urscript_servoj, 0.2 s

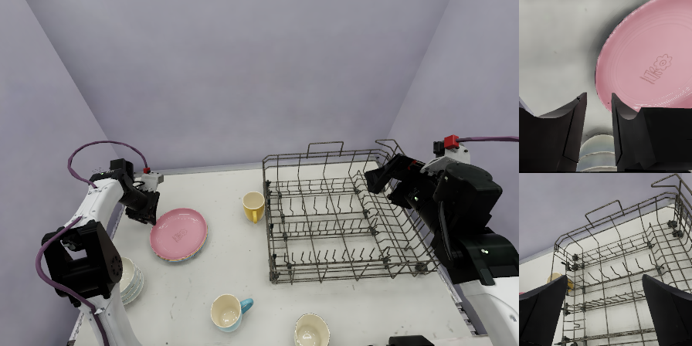R joints -2 55 67 -25 1 23, 325 -299 369, 97 -4 -23, -13 -92 -38, 88. L joints 12 124 108 -58 9 25, 448 383 92, 30 -11 -95, -26 -97 3, 28. Camera -44 15 812, 69 -3 -73, -7 -100 -3
servoj([-0.0263, 0.9574, 1.1694, -0.4357, 0.0201, 0.4008]) # right
rq_move(0) # right
servoj([0.2080, 2.1603, 1.8790, -1.0192, 0.1653, 0.4424]) # left
rq_move(174) # left

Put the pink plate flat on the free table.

servoj([0.2092, 2.1668, 1.8640, -0.9941, 0.1658, 0.4433]) # left
rq_move(175) # left
